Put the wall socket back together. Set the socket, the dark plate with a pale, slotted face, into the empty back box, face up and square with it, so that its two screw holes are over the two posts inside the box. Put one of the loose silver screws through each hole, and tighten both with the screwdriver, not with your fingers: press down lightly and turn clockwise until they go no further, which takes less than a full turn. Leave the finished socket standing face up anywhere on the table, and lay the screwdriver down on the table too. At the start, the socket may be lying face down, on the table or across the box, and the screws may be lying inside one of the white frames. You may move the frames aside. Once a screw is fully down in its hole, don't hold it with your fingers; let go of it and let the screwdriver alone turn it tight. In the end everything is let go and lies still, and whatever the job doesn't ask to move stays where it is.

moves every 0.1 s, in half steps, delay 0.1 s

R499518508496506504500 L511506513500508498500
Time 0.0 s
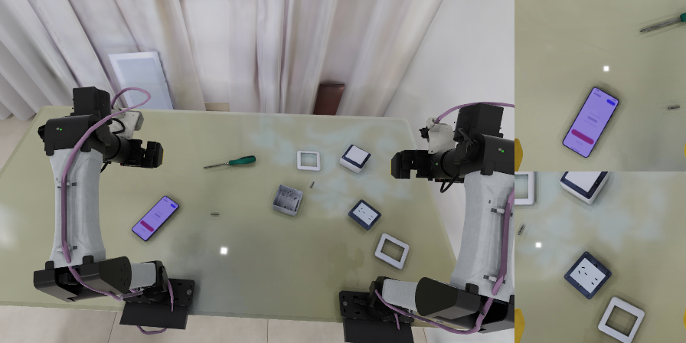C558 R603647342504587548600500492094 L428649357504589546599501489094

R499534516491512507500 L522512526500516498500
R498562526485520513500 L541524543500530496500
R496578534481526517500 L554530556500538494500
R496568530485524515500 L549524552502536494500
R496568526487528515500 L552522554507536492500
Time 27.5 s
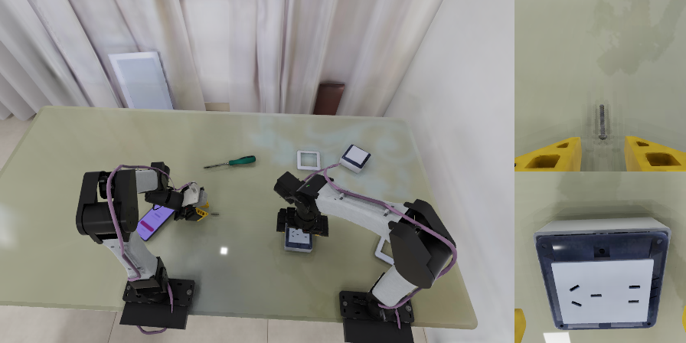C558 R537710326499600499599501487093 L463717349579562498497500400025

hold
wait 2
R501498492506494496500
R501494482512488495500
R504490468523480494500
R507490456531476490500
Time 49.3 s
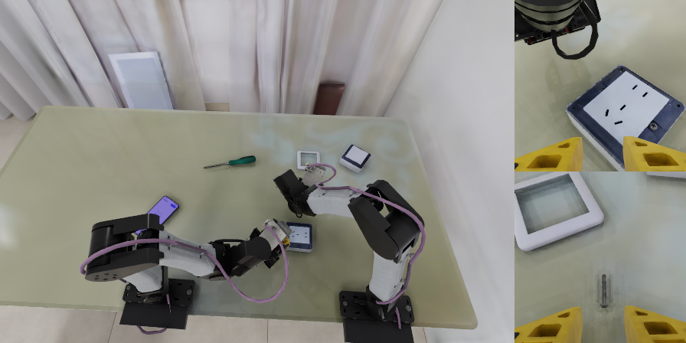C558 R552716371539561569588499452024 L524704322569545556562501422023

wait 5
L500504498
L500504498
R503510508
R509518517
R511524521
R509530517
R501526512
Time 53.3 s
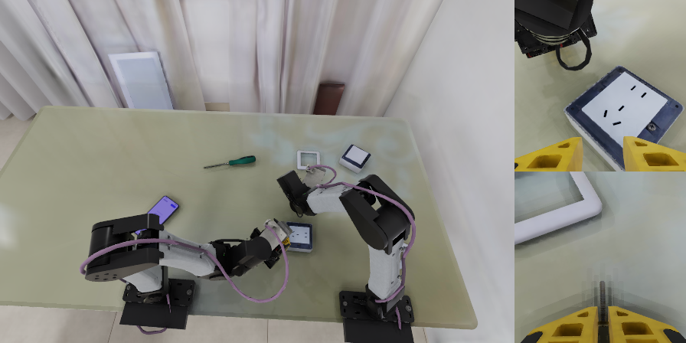C558 R554723374537564567588498453006 L524704322569546556562501421023

R484422469461500535495
R485442451457502537495
R487466435451504537495
R487484429449506537495
R483486429451508537495
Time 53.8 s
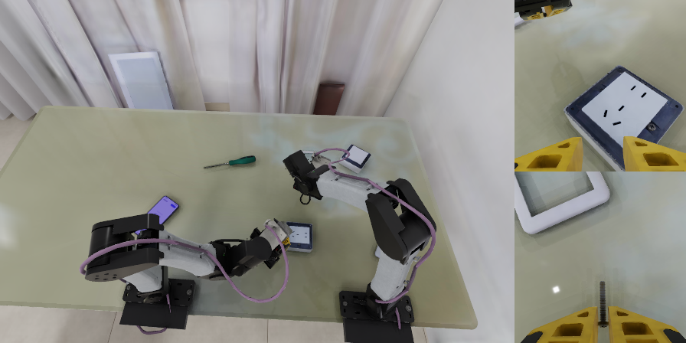C558 R551713370522584549588504453006 L524704322569546556562501421023

R481478428455512539495
R477470430457514539495
R475460432457516539495
R475454432457516539495
R473448430457518539495
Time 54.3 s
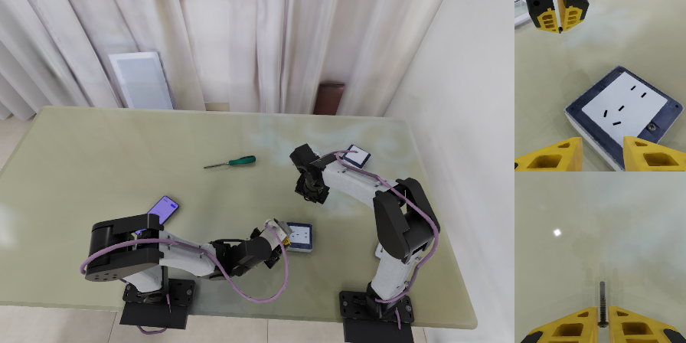C558 R549714359505597522584507446006 L524704322569546556562501421023

R475444426457520537495
R473438424457522537495
R473434426457522537495
R473440428455524535495
R473446428455524535495
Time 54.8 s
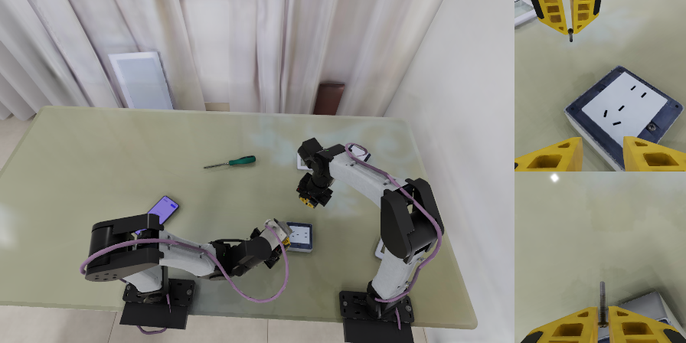C558 R545708349486599497576509435006 L524704322569546556562501421023

R473460428456526533495
R473470432456526533495
R478476446466520526495
R482484447466520522495
R484488449467518520495
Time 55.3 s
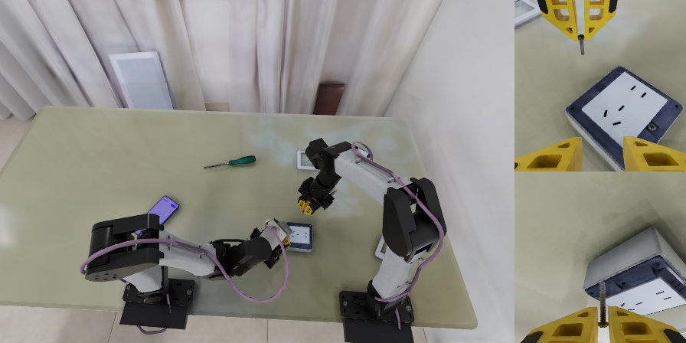C558 R541706341467592479566506425006 L524704322569546556562501421023

R485490451467518520495
R489488459471516514495
R492494467477512508495
R494500474484508505495
R498506476486506503495
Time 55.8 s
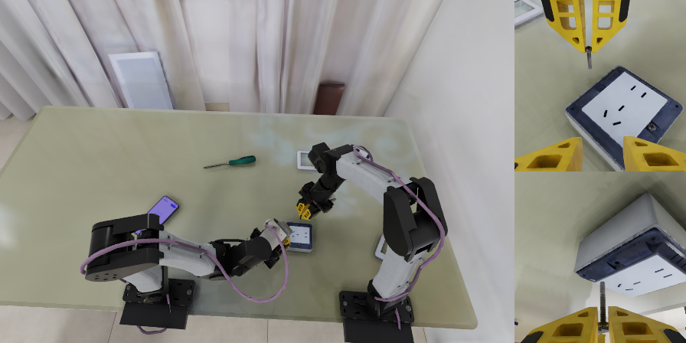C558 R539706337458586472560504420006 L524704322569546556562501421023

R499510480488506501495
R497512484490504501495
R499506486490504501495
R497502486492504501495
R499496486492504501495
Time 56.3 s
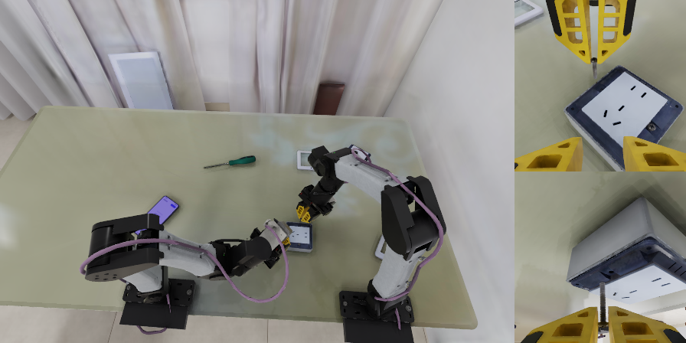C558 R539708336457585470560502420006 L524704322569546556562501421023

R499496484492504501495
R499494484490504501495
R499494484490504501495
R499494486492504501495
R501494486492504499495
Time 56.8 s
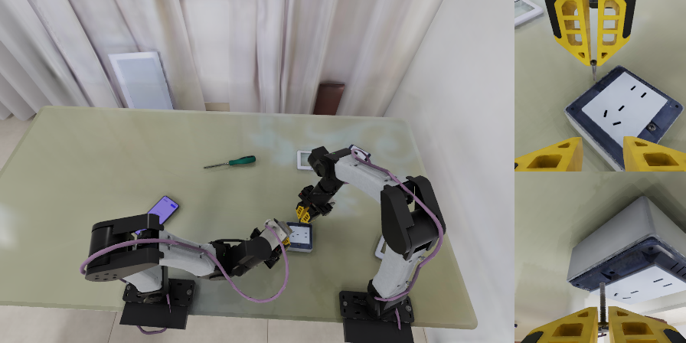C558 R539708335456585470559502419006 L524704322569546556562501421023

R501496488494502500495
R502494494
R500496498
hold
hold
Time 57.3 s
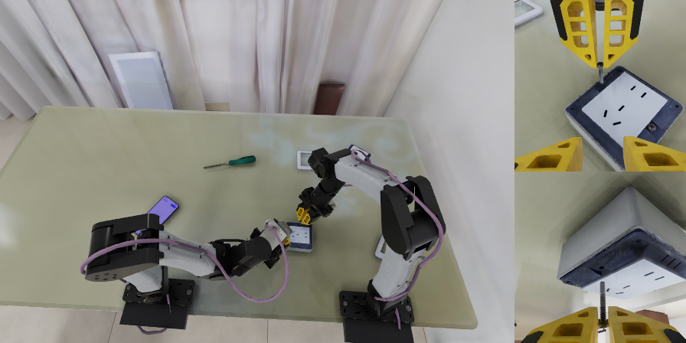C558 R539708334456584467558499419006 L524704322569546556562501421023

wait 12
R500502502
R498504502
R498508502
R498512500
R498514500
R498516498
R500516496
R500516494
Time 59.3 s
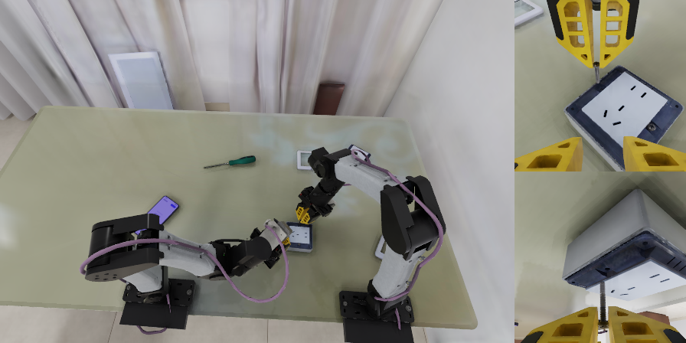C558 R538708334456584469558500419006 L524704322569546556562501421023

R501516492
R501514492
R501514492
R503514492
R502512494
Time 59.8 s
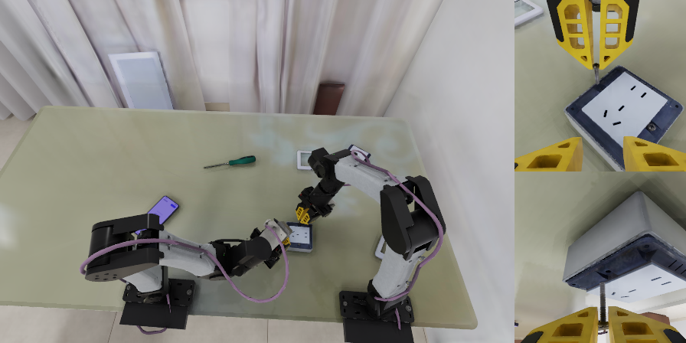C558 R538709334456584469558501419006 L524704322569546556562501421023

R500508496
R500506498
R500506498
R502504498
hold
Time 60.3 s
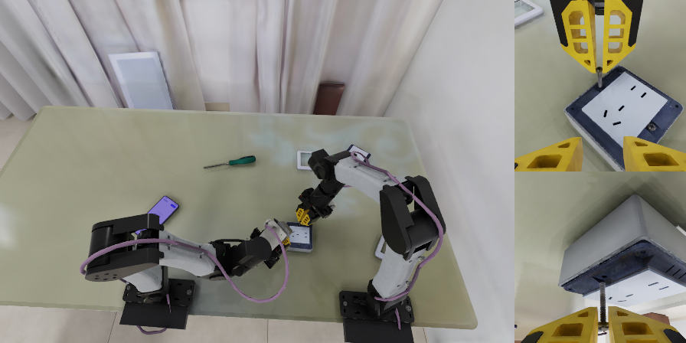C558 R539710334456584469558500419006 L524704322569546556562501421023

hold
hold
R500500498
R500500498
R500500498
R500502498
R500504498
R500504498
R500504498
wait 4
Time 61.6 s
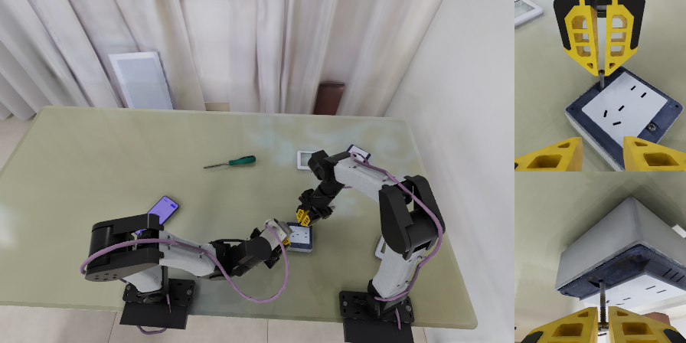C558 R539711333456584468558499418006 L524704322569546556562501421023

R500504500
R498508500
R498508500
R498508502
R498508502
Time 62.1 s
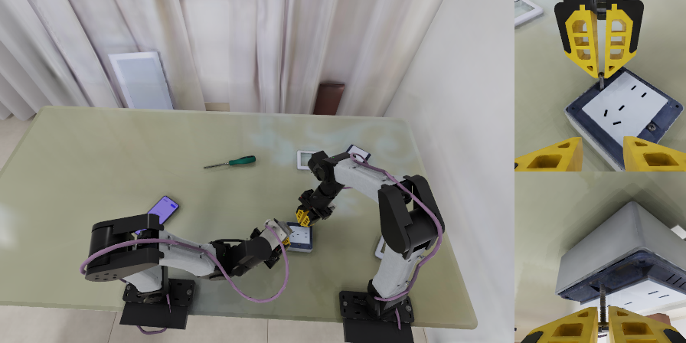C558 R539712333456584468558499418006 L524704322569546556562501421023

R498508502
R498508500
R500508500
R500508500
R498508500
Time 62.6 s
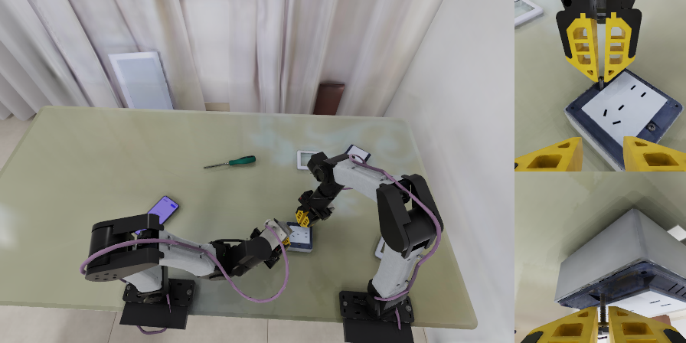C558 R539713334456584468558499418006 L524704322569546556562501421023

R498508500
R498506500
R498504500
hold
hold
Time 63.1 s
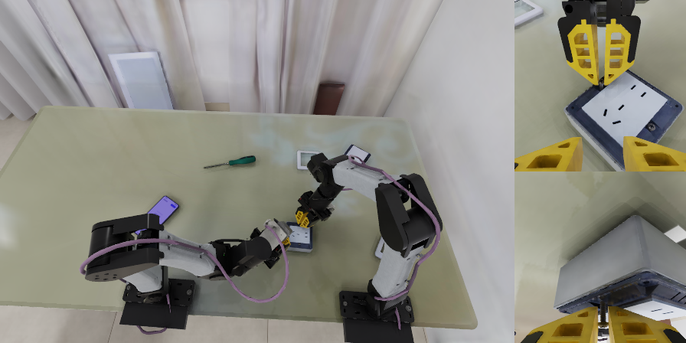C558 R539714334456584468558499418006 L524704322569546556562501421023

hold
R498500500500500500519 L495502518500504506521
R500500500500500500519 L490502535497508514521
R500492500500500500514 L478502557494516522511
R500484498 L469496566490522525500
R500482498 L470492552490526523500
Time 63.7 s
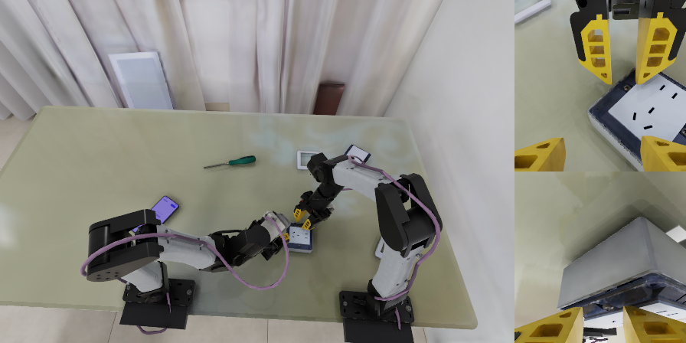C558 R539714334456584468557500418023 L521705329567551554561504421044

R500470498 L465492540488532523500
R500458500 L459494535486536523500
R498448502 L453494535484534521500
R498454504 L461488541486532521500
R498462502 L471488544488534521500
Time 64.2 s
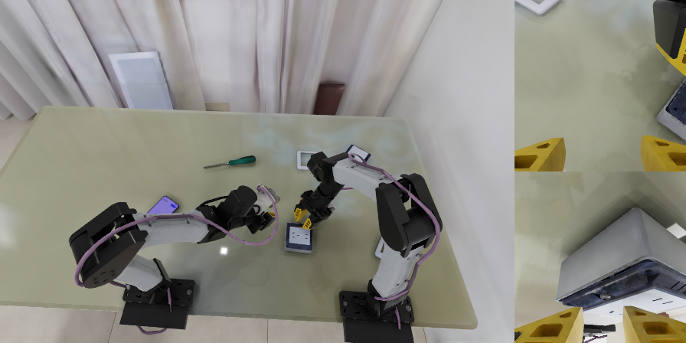C558 R539712333456584467557498418023 L513703345564563544554505416044

R500468500 L477490544488532521500
R498472502 L478506551488530523500
R498472504506500502500 L479520549488528527500
R498476506506498502500 L481520549488524525500
R498484504 L476518552490524523500
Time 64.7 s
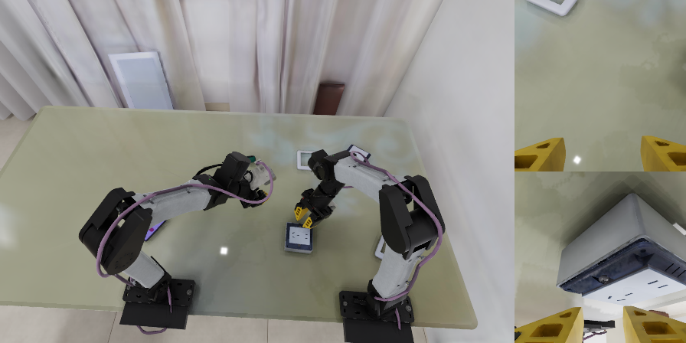C558 R539709333456584467557498418023 L509700360560572535543508410044

R500494502 L472516556488522521500
L470518554489520519500
L464520552487520519500
L460522549487522517500
L459522547485522515500
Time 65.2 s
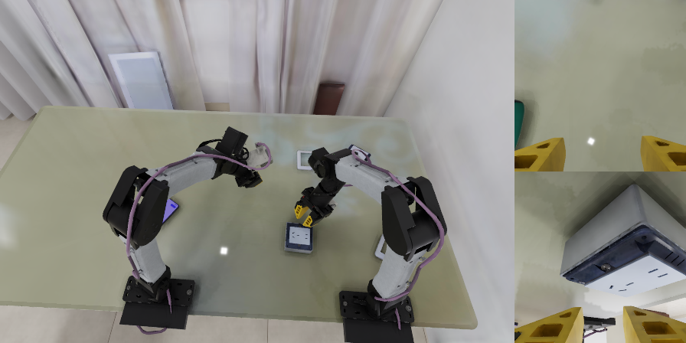C558 R539708333456584468557499418023 L505702377553580529535510407044

L453524545485522513500
L449526541483522511500
L449526535481522509500
L450526531481520507500
L452524521482520505500
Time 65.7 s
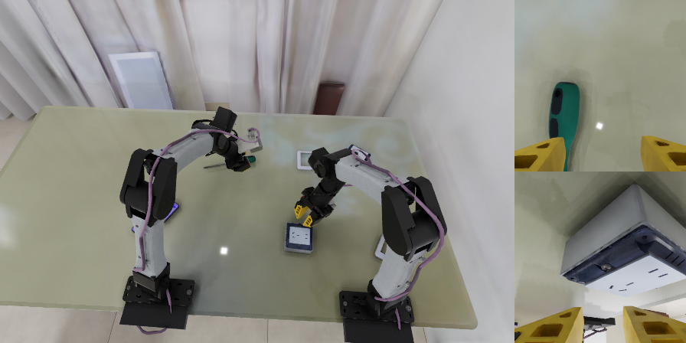C558 R539708334456584468558499418023 L495705392548585522527509404044

L457522509482518501500
L464518503482516499500
L474516496484514499500
L480514493484512497500
L485512489486510497500
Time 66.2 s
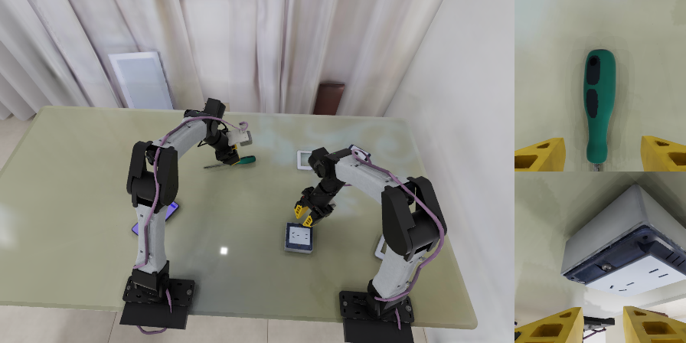C558 R539708334456584468558499419023 L487708399546587516521506402044

L485510489486508495500
L485510491486508495500
L487510491486506495500
L487510491486506495500
L487510489486506495500
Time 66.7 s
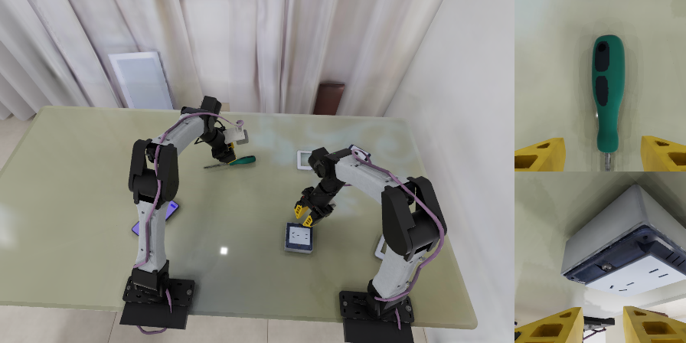C558 R539708334456584468558499419023 L484709401546588513518505402044

L491508487488506495500
L495508484488504495500
L499506482488504495500
L501506482488504493500
L501506484488504493500
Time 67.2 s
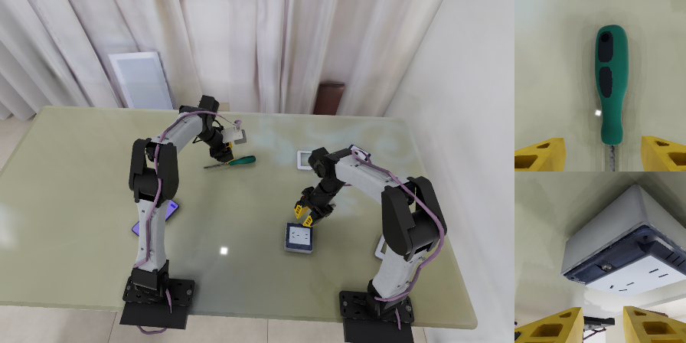C558 R539708334456584468558499419023 L483709402546588511517504402044

L501506484488502493500
L499506486490502495500
L501502490494502498500
L502500494
hold
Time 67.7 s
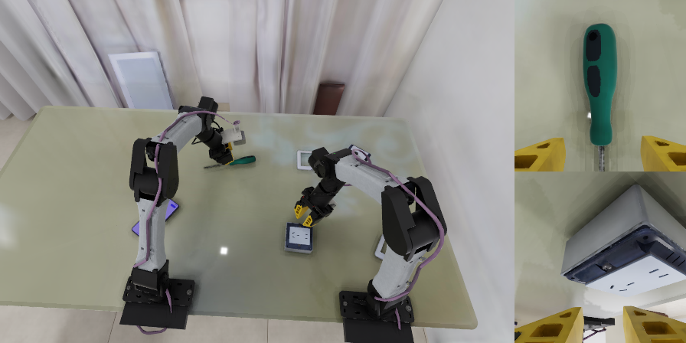C558 R538708334456584468558499419023 L483710400548587507516499401044

hold
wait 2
L498520504
L498538506
L498540506
L498544502
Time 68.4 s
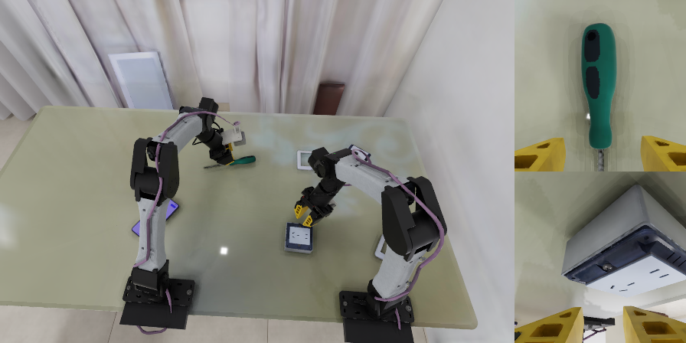C558 R538708334456584468558500419023 L483712400549587506515498401044

L496540502
L498538502
L498534504
L498528502
L496526502
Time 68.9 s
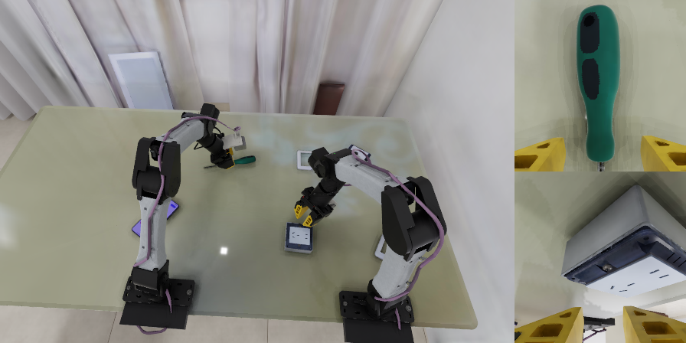C558 R538708334456584468558499419023 L483718400548587506515498401044

L496526500
L496528500
L496530500
L496524500
L496518500
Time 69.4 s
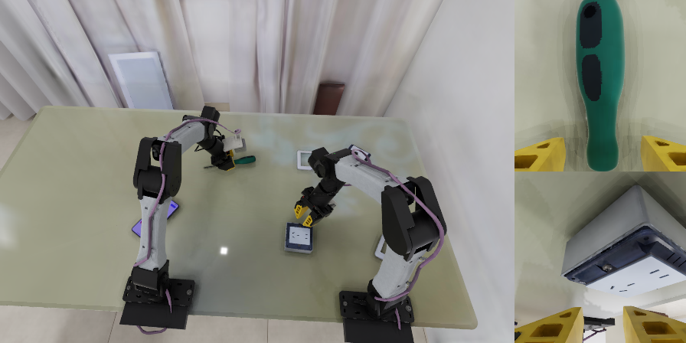C558 R538708334456584468558499419023 L483721401549587506515499401044

L496514498
L496512498
L496512498
L496510498
L496508498
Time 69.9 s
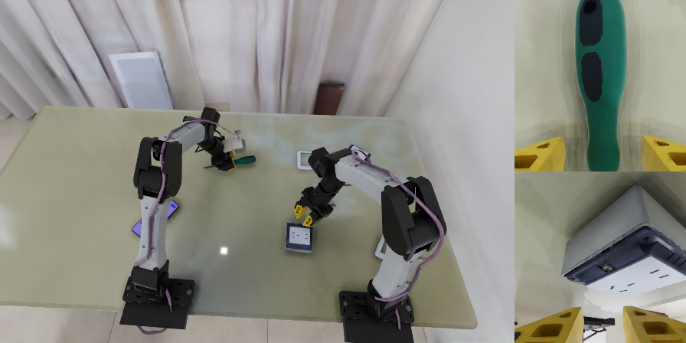C558 R538708334456584468558499419023 L483722401549587506515499401044

L496506500
hold
hold
hold
L500500500500500500460
